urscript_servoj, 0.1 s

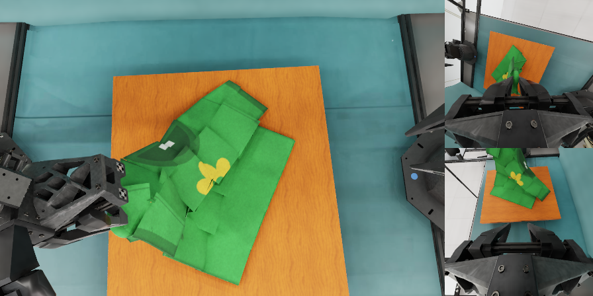R joints 16 -73 56 -13 61 17, -1 -295 251, -1 74 -67, 100 0 0, 41. L joints -16 -17 10 -2 69 58, -104 114 315, -15 -44 -89, -31 87 -38, 11. Camera -148 -22 781, 28 1 -96, -1 -100 -1
servoj([0.2867, -1.2768, 0.9754, -0.2334, 1.0659, 0.2996]) # right
rq_move(87) # right
servoj([-0.2844, -0.2954, 0.1815, -0.0300, 1.2002, 1.0117]) # left
rq_move(208) # left

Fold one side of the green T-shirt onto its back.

rq_move(88) # right
servoj([-0.1560, -0.3240, 0.0227, -0.2365, 1.2831, 1.0469]) # left
rq_move(255) # left
